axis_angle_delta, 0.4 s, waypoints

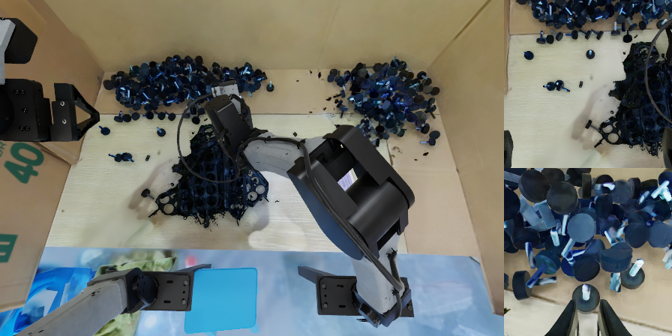R 468 80 44, 82 21 -53, 26 -97 3, 15. L 272 292 320, 49 0 -87, -1 -100 -1, 98. Camera 91 1 607, 34 2 -94, 2 -100 -1

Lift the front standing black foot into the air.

right position: 1.8 0.6 -1.4; rotation: 0.71 -0.34 0.62 1.2; gripper: 1.4
left position: 0.0 0.0 0.0
